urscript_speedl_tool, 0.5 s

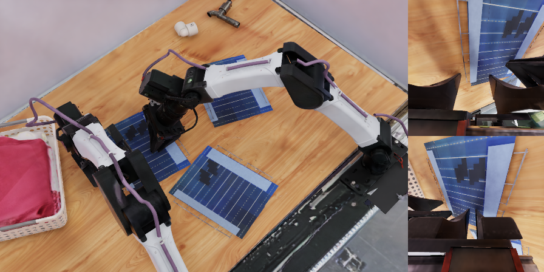R -127 1165 702, -51 86 -2, 76 45 47, 16. L -213 1159 627, 16 93 32, 79 -32 53, 73. Camera 1186, 0 85 53, 100 0 0

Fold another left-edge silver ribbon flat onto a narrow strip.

speedl(in_tool([0.006, -0.004, -0.010, 0.01, 0.01, 0.00]), a=5) # right
rq_move(210) # right
speedl(in_tool([0.019, 0.001, -0.002, -0.01, 0.07, 0.04]), a=5) # left
rq_move(73) # left
